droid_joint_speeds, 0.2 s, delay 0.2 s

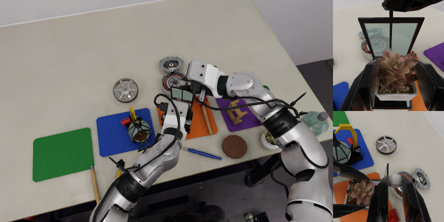R joints -66 -46 44 25 35 18 43, 429 -65 181, 53 71 -46, 85 -41 34, 17. L joints -45 16 -42 1 -51 31 33, 393 -51 118, 85 -42 -32, -44 -90 0, 43. Camera 68 60 712, 47 -10 -88, -20 -98 0

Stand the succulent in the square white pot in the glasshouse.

[0.00, 0.00, 0.00, 0.00, 0.00, 0.00, 0.00, 0.82, 0.05, -0.02, -0.05, 0.15, 0.09, -0.15, -0.10, 0.61]
